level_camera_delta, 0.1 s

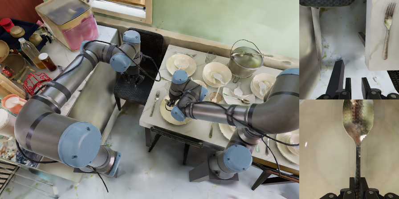R 155 996 526, 1 100 -1, -60 0 -80, 11. L -94 816 557, -4 99 -13, 95 0 -31, 19. Camera 1049, 0 87 49, 100 0 0

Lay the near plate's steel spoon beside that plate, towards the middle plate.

R499456500500500500489 L500500500500500500501
